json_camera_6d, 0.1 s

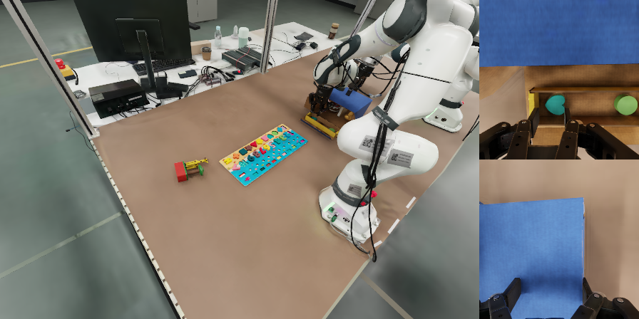R 640 -377 1251, -24 75 62, 71 -30 64, 80. L 422 -263 1203, -6 66 75, 65 60 -47, 38. Camera 752, 8 -66 -75
{"right": {"position": [0.640, -0.377, 1.251], "rotation": [-0.662, -0.592, 0.460, 0.710, -0.297, 0.639], "gripper": 0.080}, "left": {"position": [0.422, -0.263, 1.203], "rotation": [0.755, -0.459, 0.468, 0.653, 0.595, -0.468], "gripper": 0.038}}

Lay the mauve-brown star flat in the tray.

{"right": {"position": [0.640, -0.374, 1.255], "rotation": [-0.664, -0.588, 0.462, 0.710, -0.299, 0.638], "gripper": 0.080}, "left": {"position": [0.379, -0.266, 1.184], "rotation": [0.754, -0.450, 0.479, 0.653, 0.594, -0.469], "gripper": 0.043}}
